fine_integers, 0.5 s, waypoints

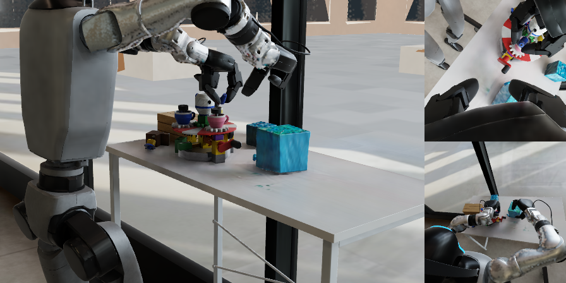R 321 -172 199, -5 63 -77, 86 42 29, 40, tips -27 54 126, -27 101 119, -53 38 50. L 344 -54 151, -5 -27 -96, 98 -22 1, 13, tips 20 73 120, 21 91 122, 50 39 48. Camera -589 -1060 372, 65 72 -22, 74 -67 1
32079,-17175,19893,-12913,-23138,-7857,3952,-2662,5391,12599,-2691,10058,11873,-5344,3754,5017,34402,-5449,15133,22943,18356,-3106,1349,2004,7293,11978,2125,9083,12212,4969,3914,4778

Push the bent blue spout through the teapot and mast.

32074,-17185,19875,-12896,-23145,-7863,4465,-2657,5428,12599,-2685,10041,11871,-5339,3755,4996,35416,-4350,13890,22748,18300,-2458,0,2005,7286,11980,2129,9093,12216,4969,3915,4774
